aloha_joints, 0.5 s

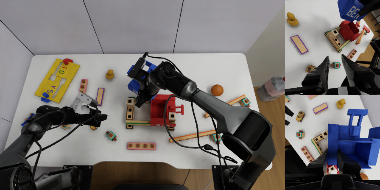R joints 46 110 -95 1 61 -12, 315 23 184, 18 25 -95, 84 -54 2, 26. L joints 11 79 -31 -57 52 79, 238 205 136, 26 -62 -74, -53 -73 43, 38. Camera 12 8 854, 40 3 -92, 0 -100 -4
[0.194, 1.373, -0.534, -0.999, 0.914, 1.381, 0.38, 0.798, 1.924, -1.650, 0.017, 1.063, -0.215, 0.26]

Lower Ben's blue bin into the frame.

[0.204, 1.387, -0.533, -1.011, 0.925, 1.388, 0.38, 0.885, 1.884, -1.553, 0.096, 1.060, -0.518, 0.00]
